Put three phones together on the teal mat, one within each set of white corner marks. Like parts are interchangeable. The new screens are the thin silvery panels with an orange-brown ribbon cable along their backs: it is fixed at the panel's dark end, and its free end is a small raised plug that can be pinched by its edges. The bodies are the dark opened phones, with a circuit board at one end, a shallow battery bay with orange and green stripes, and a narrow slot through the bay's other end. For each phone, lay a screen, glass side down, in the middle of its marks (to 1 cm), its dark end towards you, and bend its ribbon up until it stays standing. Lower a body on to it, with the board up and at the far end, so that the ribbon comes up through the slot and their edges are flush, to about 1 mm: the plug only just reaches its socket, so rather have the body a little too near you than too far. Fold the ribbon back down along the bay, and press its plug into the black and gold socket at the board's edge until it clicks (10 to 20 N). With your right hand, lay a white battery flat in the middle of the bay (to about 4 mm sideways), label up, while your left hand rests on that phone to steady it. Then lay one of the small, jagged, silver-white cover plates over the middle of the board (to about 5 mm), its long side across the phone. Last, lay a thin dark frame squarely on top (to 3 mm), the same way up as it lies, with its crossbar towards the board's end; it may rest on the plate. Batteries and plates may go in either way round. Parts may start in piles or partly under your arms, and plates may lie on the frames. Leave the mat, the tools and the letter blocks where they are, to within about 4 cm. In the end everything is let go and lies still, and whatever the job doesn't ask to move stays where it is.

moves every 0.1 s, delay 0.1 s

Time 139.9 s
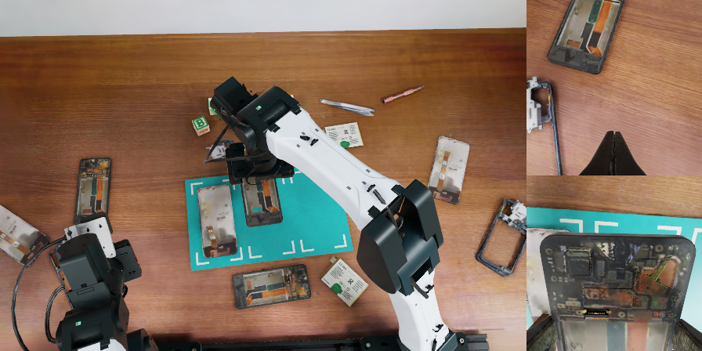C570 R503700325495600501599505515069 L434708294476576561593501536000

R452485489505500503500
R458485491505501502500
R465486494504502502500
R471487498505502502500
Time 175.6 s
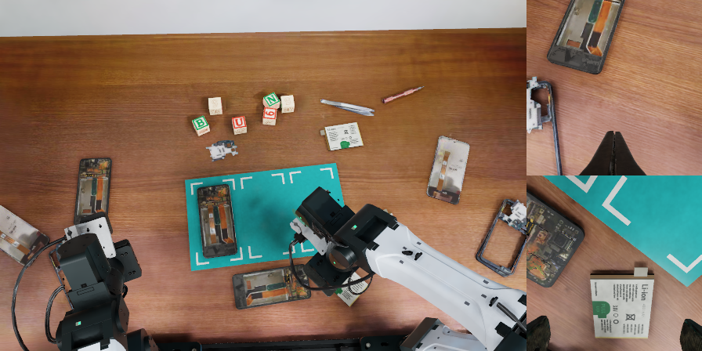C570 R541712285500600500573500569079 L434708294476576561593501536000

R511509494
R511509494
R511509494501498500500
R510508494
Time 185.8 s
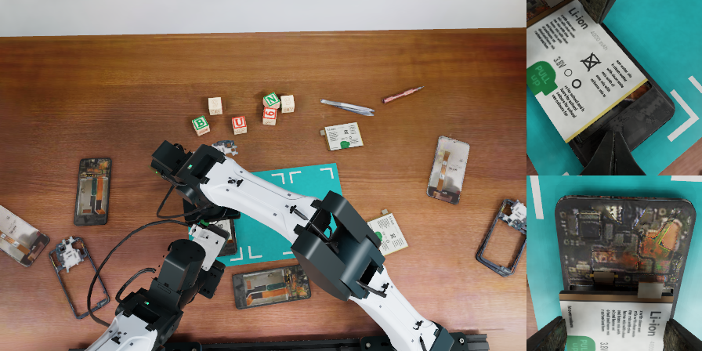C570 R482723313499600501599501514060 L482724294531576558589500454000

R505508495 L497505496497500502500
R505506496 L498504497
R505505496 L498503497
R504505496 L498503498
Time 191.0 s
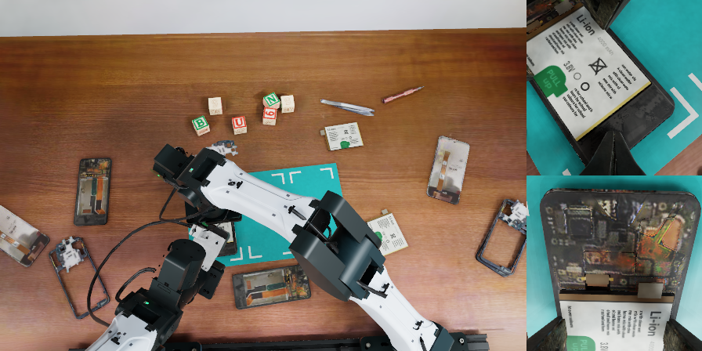C570 R482725312500600501599500514060 L482724294530576557589500454000

R500501500501500499512 L499502499
R501502499 L499502499
R501502499 L499502499
R501502499 L499502499
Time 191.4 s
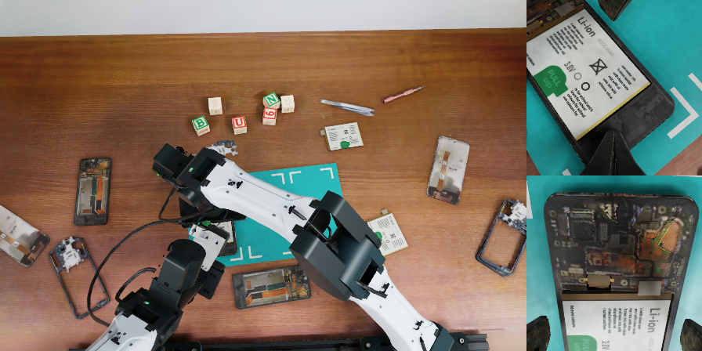C570 R482724312500600502599500514079 L482724294530576557589500454000

R501502499 L499502499
R501502499 L499502499
R501502499 L499502499
R501502499 L499502499
R501502499 L499502499
R501502499 L499502499
R501502499 L499502499
R501502499 L499502499
R501502499 L499502499
R501502499 L499502499
R501502499 L499502499
R501501499 L499502499
R501501499 L499502499
R501502499 L499502499
L499502499
R501501499 L499502499
R501501499 L499502498
L499502499
L499502499
L499502499
L499502499
L499502499
L499502499
L499502499
R496487504501500503500 L501498503502500499500
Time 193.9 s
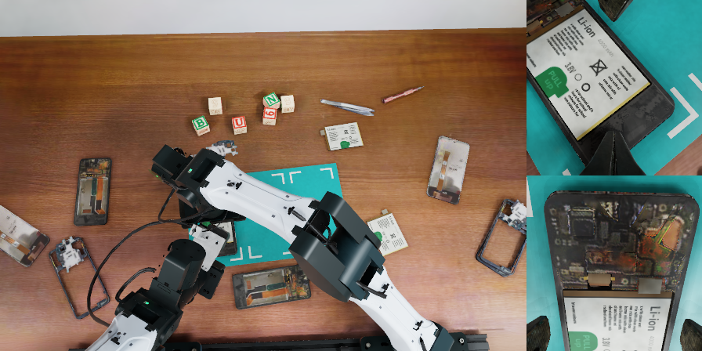C570 R482724312500600502599500514079 L482724294530576557589500454000

R492474508503500506500 L504493507504500498500
R488465512505500508500 L505491509505500497500
R502464513504502506500 L504479509507500496514
R518466513502503504500 L504466509509500495505
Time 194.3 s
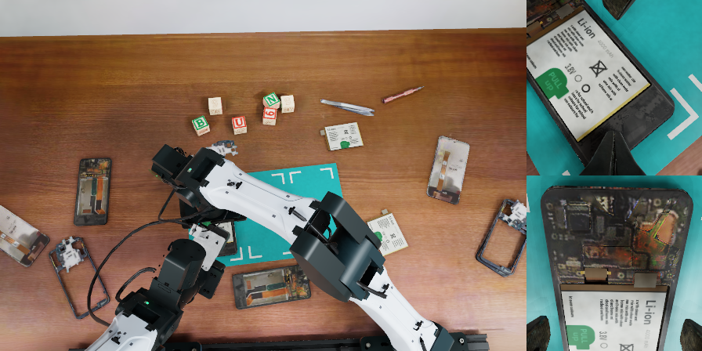C570 R483723312501600502599499514079 L482724294530576557589500454002

R532473512500504501500 L505454510511499494500
R532483511499504500500 L508453517514499493500
R535491513499504500500 L498462515508496494507
R537493512500503501500 L484476505500492497507
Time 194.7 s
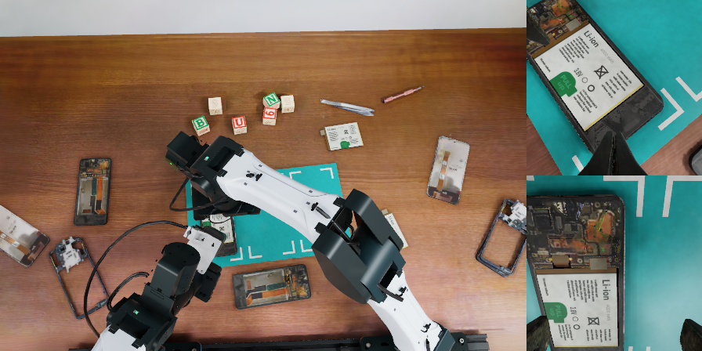C570 R491717314502600501600498510079 L481718292531575559589500454002

R540491513501503502500 L478481501497491498505
R539488518502503504500 L479477508499491496507
R540488518502503504500 L480476513500491495507
R540490517502503503500 L480477515500491496500
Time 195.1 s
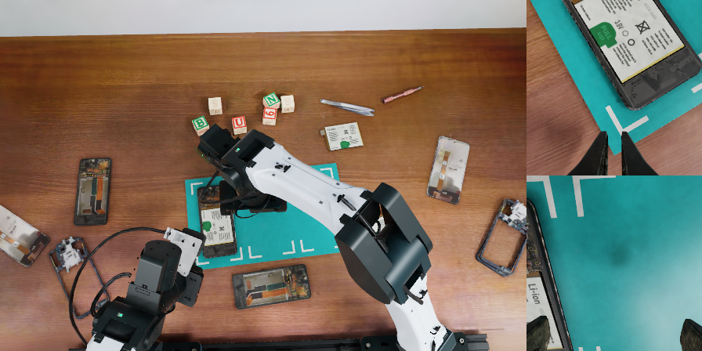C570 R505717316503600499600497505079 L471719288521583551594496467009

R541491516502503503500 L480478515500492496508
R540491516502502503500 L478478516500492497508
R541491517502502503500 L477478518501492497500
R541491517502502503500 L476478518501492498507
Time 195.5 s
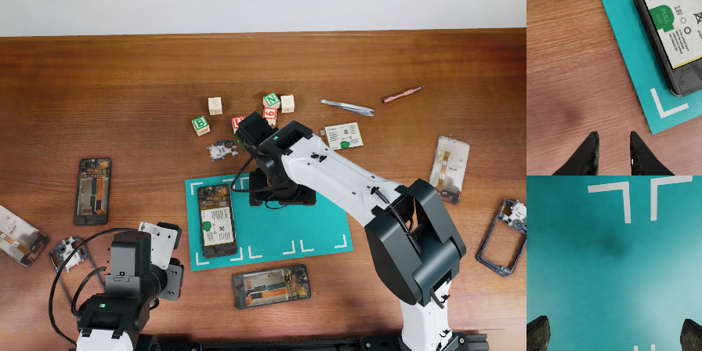C570 R519716319504600499600496499079 L461718288516588545598492482018

R541491517502502503500 L475480517500492499507
R541491516502502503500 L474481516500492500500
R541491516503502503500 L472482516500491500507
R541492516503502503500 L470482516500491501507
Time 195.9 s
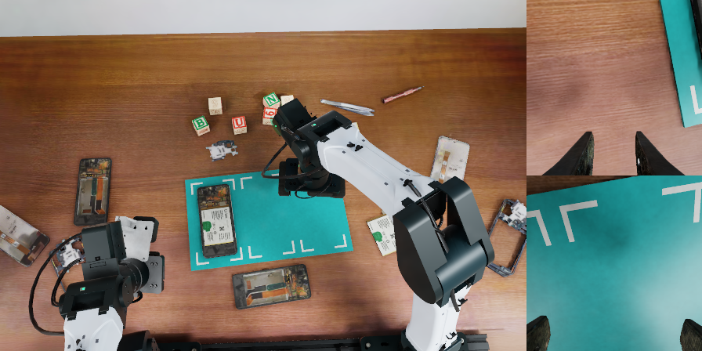C570 R533715323504600498600496494079 L453717287512592537599489496026

R542492516503502503500 L468483517500491501500
R542492516503502503505 L467483517500491502508
R542492516502502503505 L466484517500491502508
R542492516503501502500 L465484516499490503500
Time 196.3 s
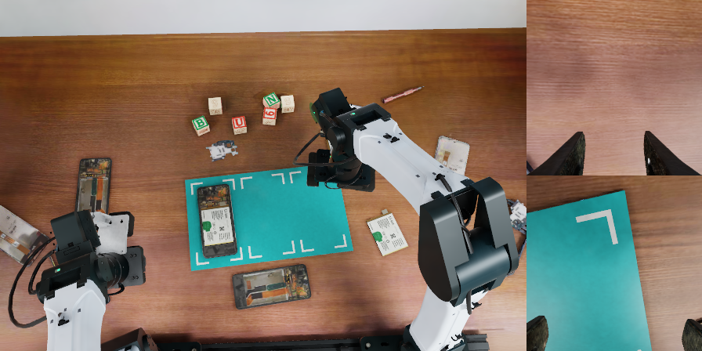C570 R547715327503600498599497488083 L444716287509596527599488511037

R528493511503500502500 L474485517502494504500
R527494513503500502500 L472486516502493505507
R531495516503501502500 L467487514500492505507
R540496521503502502500 L461487513498489505500
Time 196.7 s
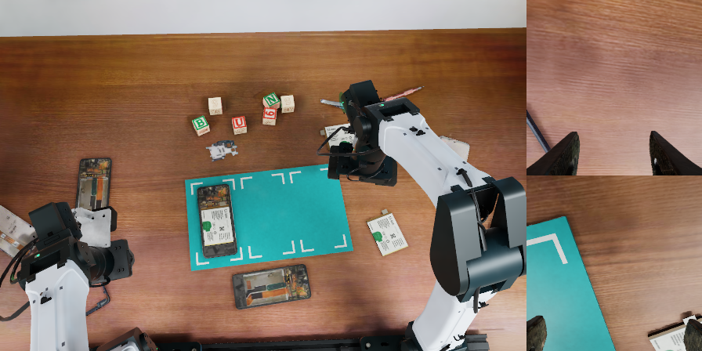C570 R557714330503600498599497485084 L437715288509597522597486520043

R530496519503501502500 L468487514500492506500
R529494519503500502500 L467488513499492507507
R533494519503501502500 L464488512497490506507
R542495519502502502500 L458488512496488506500
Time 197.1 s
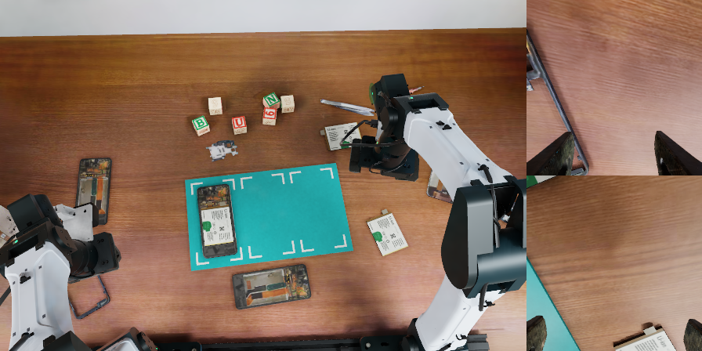C570 R568713334503600499598497481084 L430714288508599515595488530050

R531498515 L466489512499491507500
R530499514501501502500 L465489511499490507506
R533498515501501502500 L462490510497488507506
R543497517501503502500 L456490511495486507500
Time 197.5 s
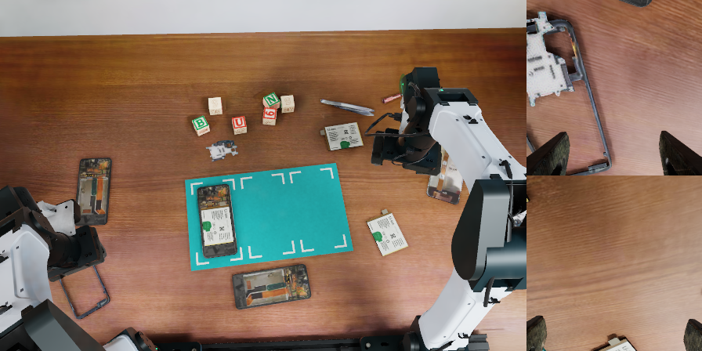C570 R579712337503600500597497477084 L422714288507600507592491538055

R531498515502501502500 L465491511498489507500
R530499515502501502500 L470498510500491507506
R534499515502501502500 L473504508500492507506
R543498517502502502500 L472509508499491506500
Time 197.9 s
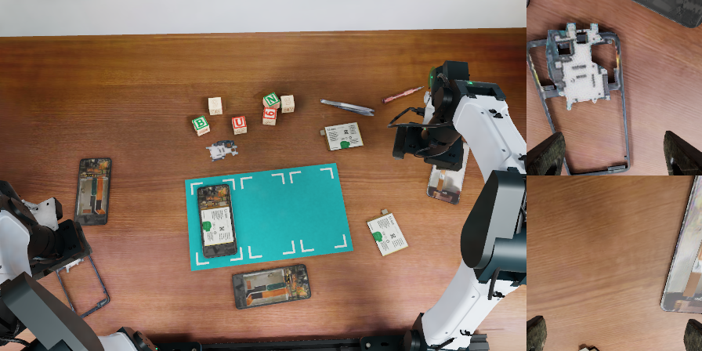C570 R590711339503600500596497473084 L416715288506600500588494547060

R533499513 L474504511501493507500
R530499514502501502500 L478497512503495508500
R530500514501501502500 L481492512504496508500
R534500515 L482491513504497508500
